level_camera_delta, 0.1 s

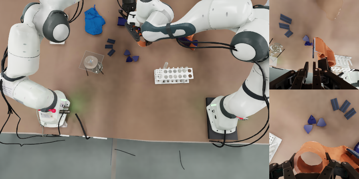R 50 1002 575, 0 100 -1, -56 1 83, 77. L -24 925 641, 9 81 -57, 97 5 22, 15. Camera 1154, -1 97 25, 100 1 0

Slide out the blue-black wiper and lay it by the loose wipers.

R500500500500500500462 L501514502501500500501
